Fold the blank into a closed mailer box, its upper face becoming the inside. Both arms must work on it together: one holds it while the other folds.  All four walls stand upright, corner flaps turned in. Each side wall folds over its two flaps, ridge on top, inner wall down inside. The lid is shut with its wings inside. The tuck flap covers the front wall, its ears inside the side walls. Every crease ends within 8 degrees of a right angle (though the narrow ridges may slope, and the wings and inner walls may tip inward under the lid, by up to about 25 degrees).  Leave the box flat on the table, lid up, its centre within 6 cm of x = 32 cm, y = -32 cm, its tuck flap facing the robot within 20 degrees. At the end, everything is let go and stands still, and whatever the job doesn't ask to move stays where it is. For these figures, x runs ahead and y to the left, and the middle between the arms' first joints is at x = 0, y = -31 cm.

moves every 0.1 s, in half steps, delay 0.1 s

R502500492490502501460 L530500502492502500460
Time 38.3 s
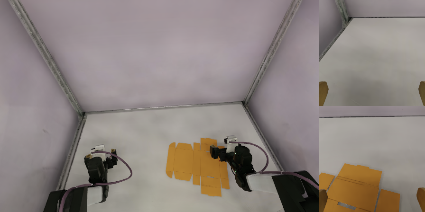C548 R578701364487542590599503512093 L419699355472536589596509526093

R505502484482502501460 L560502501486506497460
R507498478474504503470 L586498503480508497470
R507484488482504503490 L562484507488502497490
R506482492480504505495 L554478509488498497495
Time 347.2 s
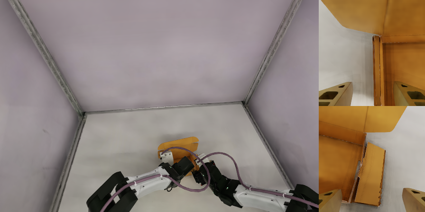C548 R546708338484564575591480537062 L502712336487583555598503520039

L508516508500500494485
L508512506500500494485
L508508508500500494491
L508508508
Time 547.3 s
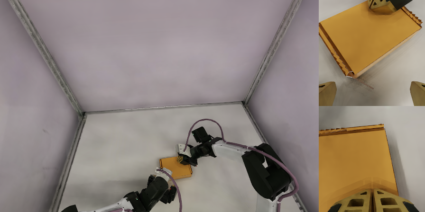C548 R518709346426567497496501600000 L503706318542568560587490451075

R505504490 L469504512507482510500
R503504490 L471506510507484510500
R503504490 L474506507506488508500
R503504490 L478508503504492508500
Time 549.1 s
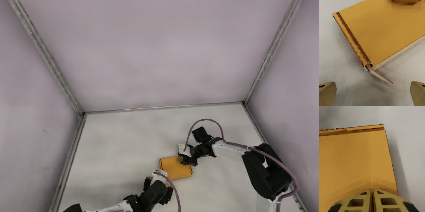C548 R518709346426567497496501600000 L497712318532569565591497458075

R505504490 L511514525512502493500
R505504490 L515498527513502489500
R505504490 L507488524513502491500
R503504490 L501488520510502493500
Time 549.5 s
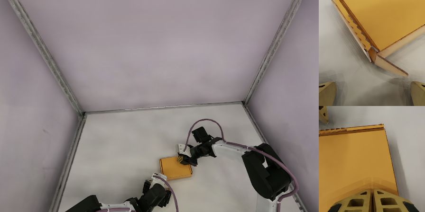C548 R518709346426567497496501600000 L496718318531569565591498458075

R503504490 L495490514506502494500
R505504490 L493490514506502494500
R503504490 L493488512504504494500
R505504490 L495486510504504494500
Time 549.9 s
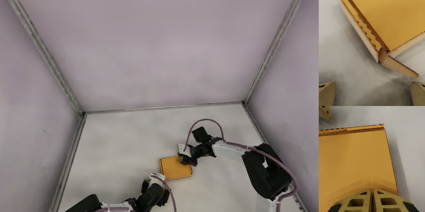C548 R518709346426567497496501600000 L494719319531567567591498459075

R503504490 L498482508506506494500
R503504490 L500478508506506492500
R505504490 L514478509506506492500
R505504490 L526478509506504492500
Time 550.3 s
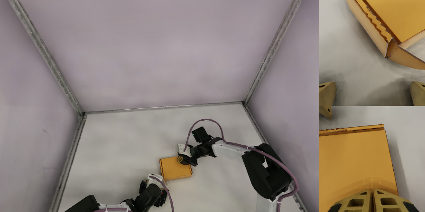C548 R518709346426567497496501600000 L491720319531568567591499459075

R503506490 L530478510506504492500
R503504490 L533478514506504492465
R503504490 L537478514506502492465
R505504490 L539478516506502492481
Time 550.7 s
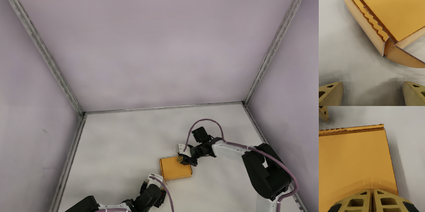C548 R518709346426567497496501600000 L492719318532568566591499458051

R503504490 L539480516506500492500
R503504490 L531482518506498494500
R503504490 L527482519506498494500
R505504490 L523482523506498494500
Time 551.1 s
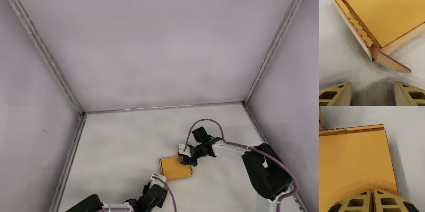C548 R518709346426567497496501600000 L495719318533568566590498457041

R503504490 L519482523506498494500
R503504490 L517482521506498494500
R505504490 L517480521506498494500
R505504490 L517480521506498494500
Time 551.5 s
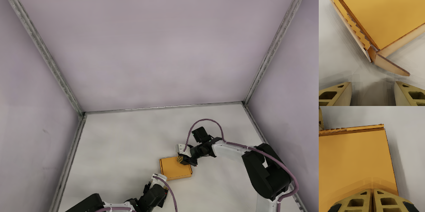C548 R518709346426567497496501600000 L496719318533568566590498457041

R503504490 L517480521506498494500
R503504490 L517480519506498494500
R503504490 L513484517506498494500
R505504490 L507490512504498496500
R503504490 L507488510504498496500
